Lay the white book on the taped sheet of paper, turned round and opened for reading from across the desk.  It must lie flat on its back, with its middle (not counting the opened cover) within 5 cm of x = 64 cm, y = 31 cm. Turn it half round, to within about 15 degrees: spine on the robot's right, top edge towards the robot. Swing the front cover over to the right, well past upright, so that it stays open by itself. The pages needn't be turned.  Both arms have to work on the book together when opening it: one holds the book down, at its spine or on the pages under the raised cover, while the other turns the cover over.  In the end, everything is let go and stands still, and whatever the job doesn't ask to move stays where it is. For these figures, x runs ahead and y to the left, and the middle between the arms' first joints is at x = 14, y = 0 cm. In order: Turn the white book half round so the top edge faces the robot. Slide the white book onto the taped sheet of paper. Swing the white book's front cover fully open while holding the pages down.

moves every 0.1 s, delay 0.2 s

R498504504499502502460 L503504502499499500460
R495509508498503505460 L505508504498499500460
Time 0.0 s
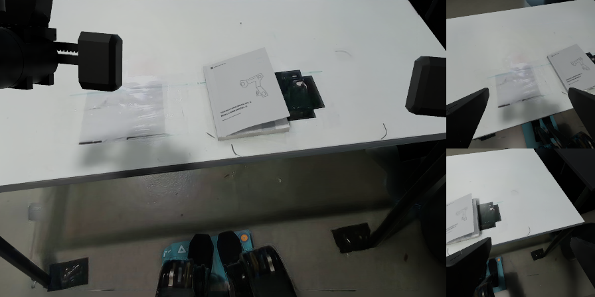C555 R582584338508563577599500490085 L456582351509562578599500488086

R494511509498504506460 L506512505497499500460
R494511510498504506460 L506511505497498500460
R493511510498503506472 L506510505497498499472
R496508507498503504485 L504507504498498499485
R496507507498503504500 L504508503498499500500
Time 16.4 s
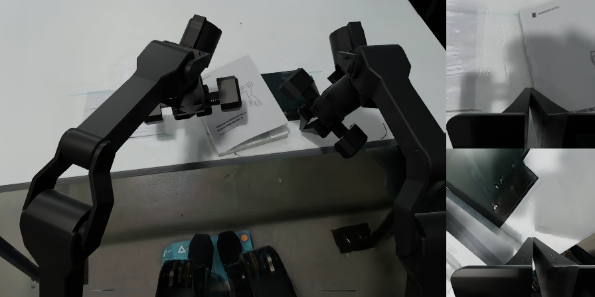C555 R547649371471592527571539442000 L493646383507588547599487509000

R500499492500492495500 L497499512504506499500
R499500493500491495500 L498498513505506499500
R499500493501491494500 L497499514505507499500
R499499494501493495500 L498498512505506499500
R499500494500493495500 L497498513505506499500
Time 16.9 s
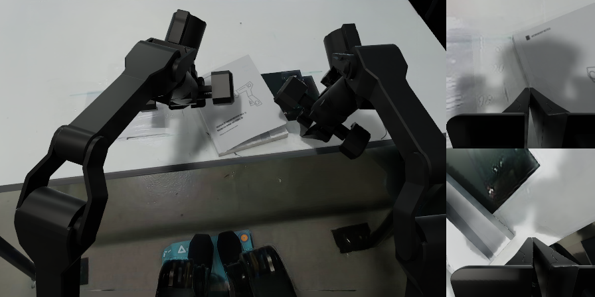C555 R547650367476594523582532453000 L491646390515584553599485497000

R498501495500492495500 L497498514505507499500
R497501494501491495500 L497498514505508499500
R497501496501492496500 L498498512505506499500
R497501496500492495500 L498498513505506499500
R497500497501492495500 L498498513505507499500
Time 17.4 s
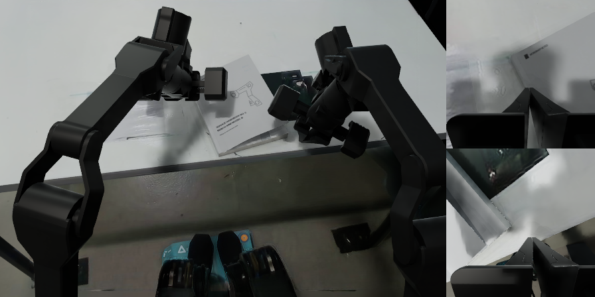C555 R546650364480596520590526466000 L490645396523579557597483484000

R496502496501491495500 L498498514505508499500
R496502496500492496500 L497497512504506499500
R495501497500492495500 L498499512504506499500
R495501498500492495500 L499498514505507499500
R495502498501491495500 L499498515506507499500
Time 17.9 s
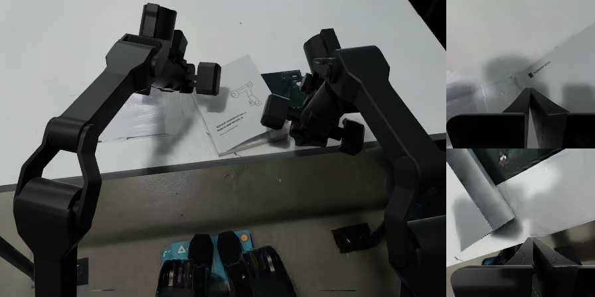C555 R543651363486597518596518481000 L489645403532573560594483471000

R496502498501492495500 L498498513505506499500
R496502497500493496500 L500499512504505499500
R496502498500494496500 L503500511503506499500
R496501499500494496500 L502500511504505499500
R496501499501494497500 L502499510504505500500
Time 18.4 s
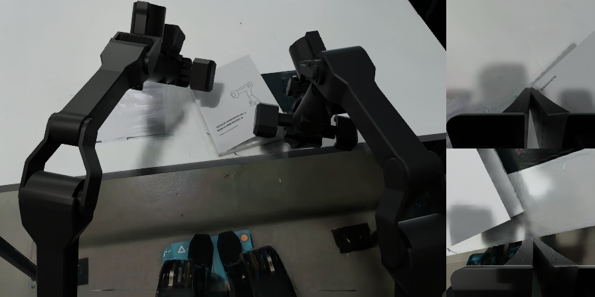C555 R541652361490598517599511493000 L489645410540568561590483460000

R496501498500495497500 L501499509503504500500
R497502498500495498500 L502498508502504499500
R497500500501496498500 L502500507502503499500
R498501499500496498500 L502501506502503500500
R498500499500497498500 L502500505502502500500
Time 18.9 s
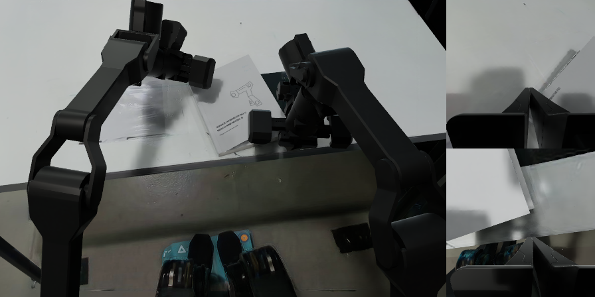C555 R540653361493598517600507502000 L490646414544565562588484454000

L503499505501502500500
R499500500501498499500 L502499505501502500500
R498500500500498499500 L502498504502502499500
R499500500500498499500 L502500504
R498500500500498499500 L502499504501502500500
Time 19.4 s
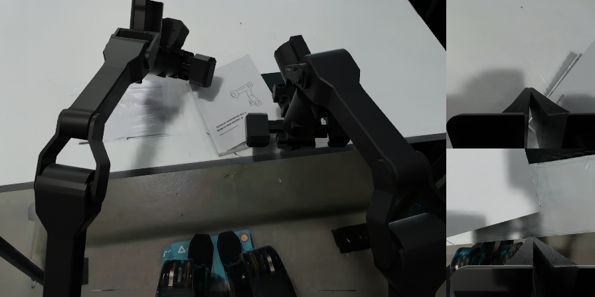C555 R539653361494598517600505505000 L491646416546564561586485451000

R499501499500498499500 L501499503
R499500500501498499500 L501498503502502500500
R499500500500498499500 L501499504
R499499500500498499500 L502499504501502500500
R499500499500498499500 L501499504501502500500
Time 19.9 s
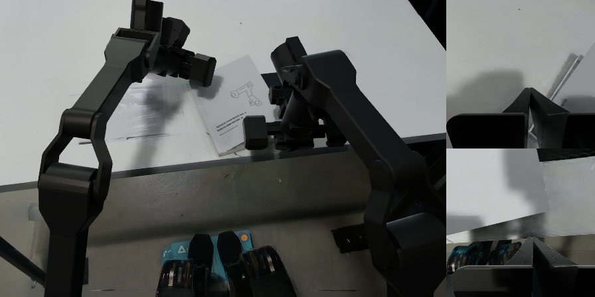C555 R538653360496599516600503509000 L492647418548563561584486448000

R499500500501498499500 L502499503
R499500500500498499500 L502499503502502499500
L500499502
L501499501
hold
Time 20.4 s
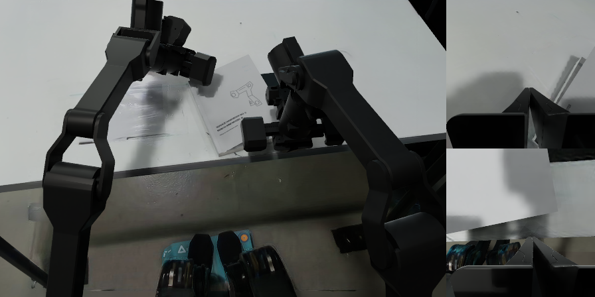C555 R538653360496599516599502512000 L493647420551561561583486445000

hold
hold
R495500503500498500500 L501504496498501502500
R491501507500495499500 L501510493496502503500
R491500506500495499500 L500509495497502502500
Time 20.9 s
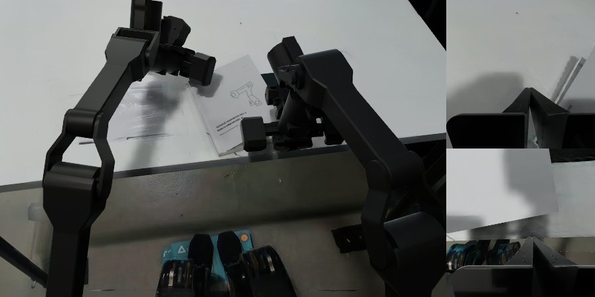C555 R537653361496599516599502513000 L493647419550562560583486445000

R493500508501496500500 L502507493497502502500
R492500510502497501500 L503506489496503502500
R494500509502498501500 L503505490496502502500
R501500505501502500500 L498501491496501502500
R508500504501507500500 L494502489495501503500
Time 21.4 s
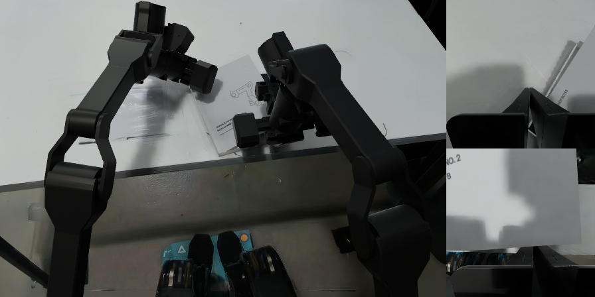C555 R534654365496598518598501519000 L493651415550567554581486443000

R506499504501506500500 L496501491496501502500
R506500504501506500500 L496502490497502503500
R508499506502507500500 L494502488496503504500
R510501507502508500500 L493502485496504505500
R508500506502507501500 L494502488497504504500
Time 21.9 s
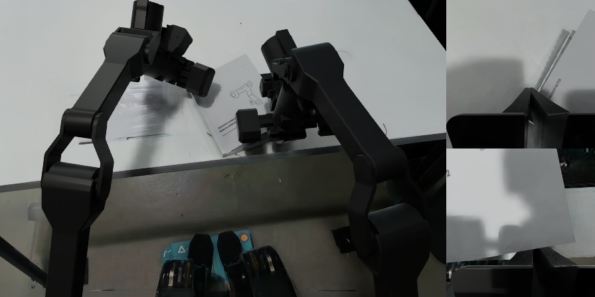C555 R536654367497598519600501510000 L491651411548573549580487441000

R507499508502506501500 L495503488496503504500
R506500509503505500500 L495503486495502504500
R507499510504506500500 L495503484494501505500
R506500508503505500500 L497504486495501504500
R505499509503504501500 L498502487495500503500
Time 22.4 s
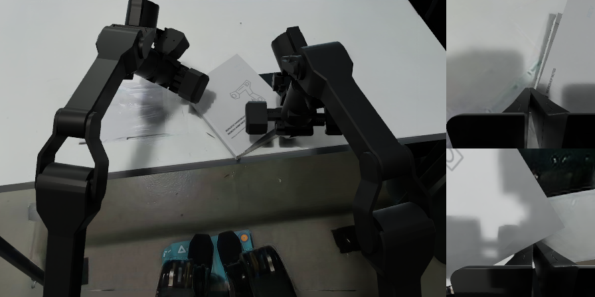C555 R541654371500597524600500498000 L488651405545579542578488439000

R504499512504503501500 L498503484493499503500
R504500514505503501500 L497503483492498504500
R503499511505503500500 L498501487494498503500
R501500511504500500500 L499503487494498503500
R499499513505497500500 L499502485493497503500
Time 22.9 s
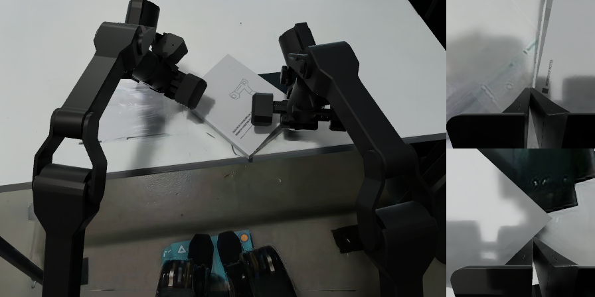C555 R544653376502595531600501492000 L485652398538586535580488442000

R500500515505496501500 L499503483492497504500
R499500512505496501500 L500502486494498503500
R497500512505496501500 L500501486495498502500
R494499513505494501500 L500502486494497503500
R495499515506494501500 L498502484493497504500
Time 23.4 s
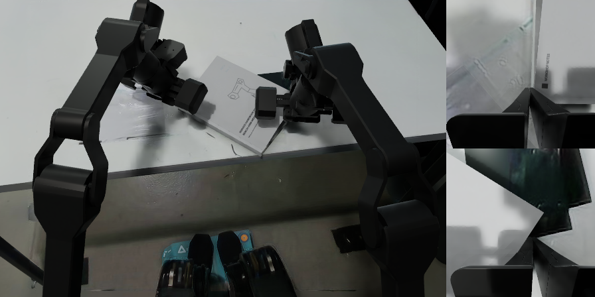C555 R546653383500592539600502497000 L484652391531591528584488447000

R494500512505495501500 L499501487495497503500
R493500512505495502500 L500502488495496502500
R491499512505495502500 L500502488495495501500
R489499513506494502500 L500502486495494502500
R490500511504495501500 L501502488496496501500
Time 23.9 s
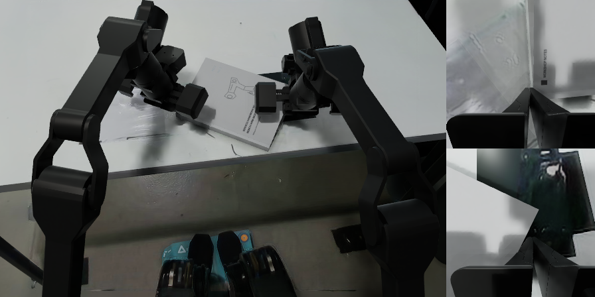C555 R545653389495588547600503505000 L482652386525594522588488454000

R489499510504496501500 L501501488496494501500
R487499510505496502500 L501502486496492501500
R486499512506495503500 L501502485496491502500
R489500510505495502500 L501502488496493501500
R486500508504494502500 L501502489496497500500
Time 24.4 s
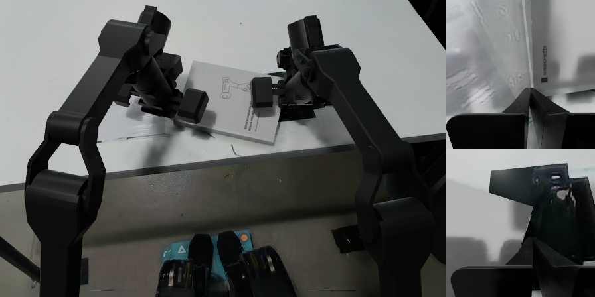C555 R541653396490583555599505511000 L481653380518597519594489468000

R484500508505493502500 L501502487497499500500
R482500509505491503500 L501502486497499500500
R484500506504492502500 L502501488497499500500
R483500505503493502500 L503501488
R482501505504492503500 L501501488498499500500
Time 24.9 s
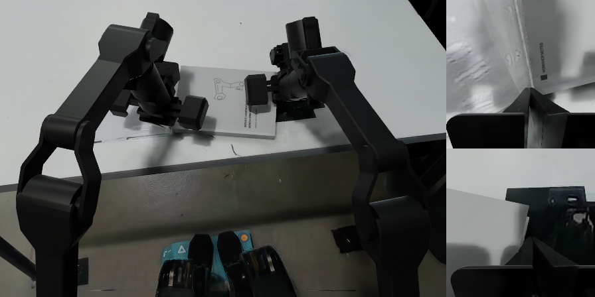C555 R537653401483578560598506521000 L480653374516598515595489472000

R480500506505492503500 L501501487
R482501504503493503500 L502501489499498499500
R482500503503493503500 L501501490499497499500
R480500503503492503500 L501500489499497499500
R478501503504492503500 L501501487499497499500
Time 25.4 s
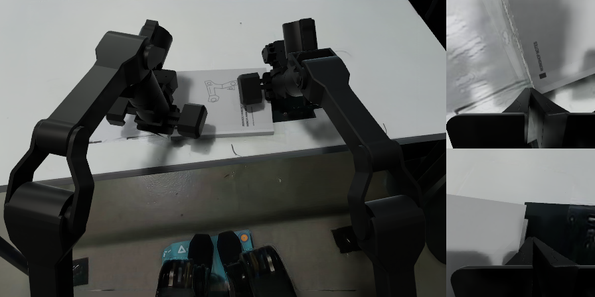C555 R532652404474573563595508530000 L479653369515598514596488475000

R481501501503493502500 L501500491500497498500
R482501500503494503500 L501500491499496498500
R480500500502493503500 L501500489499496499500
R477502499502492503500 L500500488499496499500
R481501499502494502500 L500500491500497499500
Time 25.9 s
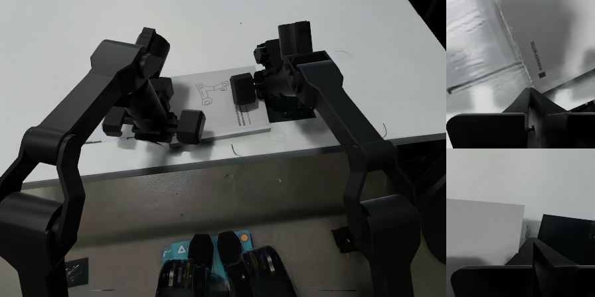C555 R525652407465568564591510540000 L478654363516598513597487482000

R481501497502494502500 L501500491500497498500
R479501496501493503500 L500500490500496498500
R479501496501493503500 L499500489500495499500
R481501497501494502500 L499499492500496499500
R481500495501495502500 L499499491500496499500
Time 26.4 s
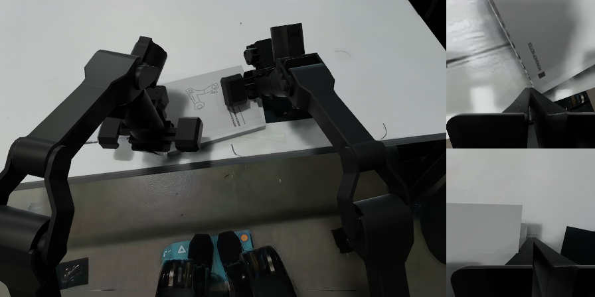C555 R518652407456564563587512548000 L477654358516598513598486490000

R480501493501494502500 L498500490500496499500
R478502492500494502500 L497501489499495499500
R480500494500494502500 L498499491500496498500
R481499492500495501500 L498500491499496498500
R481500490499495501500 L496500490499495499500
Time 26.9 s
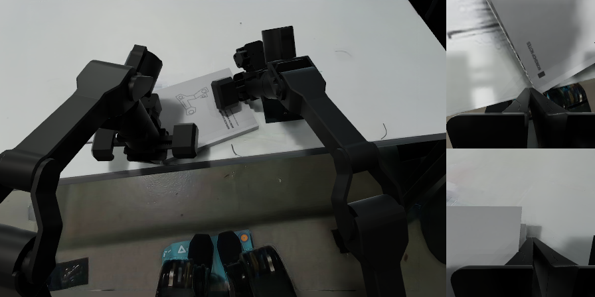C555 R512652406451562561583513554000 L475654353515598513599485497000

R482502490499495501500 L496500492500496499500
R491498497500498502500 L496497493500497499500
R502497503501501502500 L493495493501498499500
R502496503 L495496495
R504497498 L493497501500497499500
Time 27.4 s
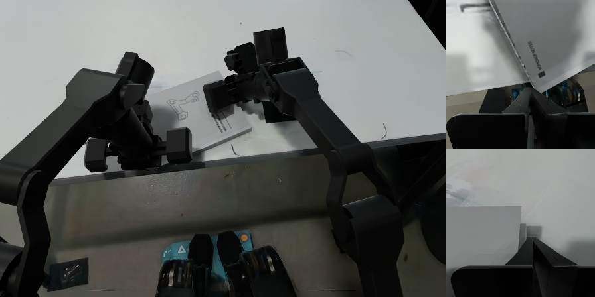C555 R507652404447561559581515557000 L473653349516598514599483503000

R508497494 L490499507500496499500
R509498491500501500500 L488498510500495498500
R510497492 L488498509500495498500
R509497491500502500500 L489498510500495498500
R510497492 L489497510501495498500
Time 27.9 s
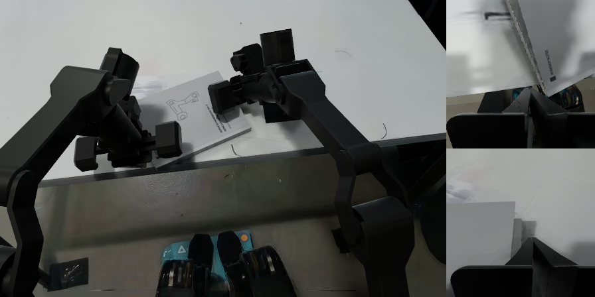C555 R511651402447560560581515556000 L468652352518597515598481509000

R509498492 L488498510501495498500
R506498495 L492498506500496499500
R505499493501501500500 L493499507500497499500
R505498490 L493498509501497498500
R506498489501501499500 L490498511501496498500
